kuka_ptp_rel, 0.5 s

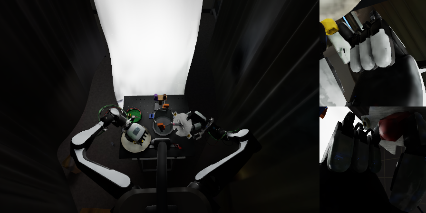R joints -64 -59 76 -12 83 40, 351 -138 212, -36 77 53, -91 -42 -1, 26, tips 40 97 68, 43 48 76, 23 76 1, 39 72 -12, 53 71 -25. L joints 27 -62 82 105 -87 0, 310 161 71, -51 21 -83, -43 -90 4, 20, tips 34 -96 75, 36 -53 81, 15 -76 10, 30 -76 -4, 44 -76 -15. Camera -127 35 1157, 54 -3 -84, -4 -100 1

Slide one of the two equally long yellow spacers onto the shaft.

R: GRIP(0.0)
L: PTP_REL {A1 -15.39, A2 6.29, A3 -12.57, A4 -8.54, A5 5.13, A6 -1.18}
L: GRIP(0.0)
